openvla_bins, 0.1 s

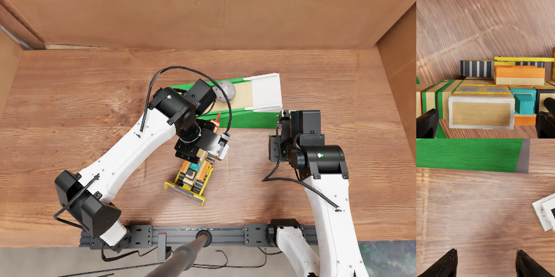R 208 18 689, -2 -10 100, 100 -4 1, 41. L -18 30 689, 27 43 86, -41 86 -30, 74. Camera 850, 0 -33 -95

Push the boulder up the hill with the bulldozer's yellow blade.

128 128 128 128 128 128 122 123 128 129 119 137 127 214
